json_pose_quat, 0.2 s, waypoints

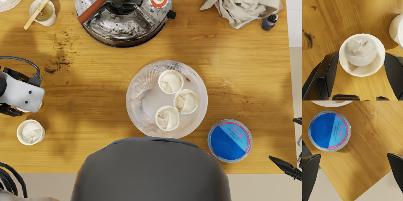R 148 -245 128, 37 56 -74, 83 -56 0, 82. L 221 294 42, -6 -20 -98, -96 28 1, 55. Camera 105 13 774, 17 1 -99, 4 -100 0
{"right": {"position": [0.148, -0.245, 0.128], "rotation": [0.169, -0.825, -0.438, -0.315], "gripper": 0.082}, "left": {"position": [0.221, 0.294, 0.042], "rotation": [0.088, 0.597, -0.795, 0.063], "gripper": 0.055}}

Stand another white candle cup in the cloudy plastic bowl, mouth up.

{"left": {"position": [0.221, 0.294, 0.048], "rotation": [0.088, 0.598, -0.795, 0.063], "gripper": 0.047}}
